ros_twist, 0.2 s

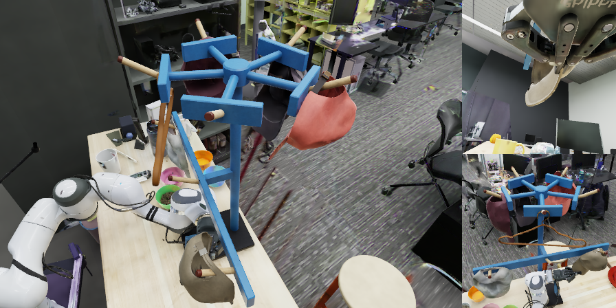R 621 -157 221, -20 -96 20, -97 22 11, 3. Camera 552 -579 1039, 23 71 -67, 95 -31 0

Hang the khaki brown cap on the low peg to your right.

twist: {linear: {x: -0.002, y: 0.000, z: 0.002}, angular: {x: 0.00, y: -0.02, z: -0.01}}
gripper: {position: 0.000}
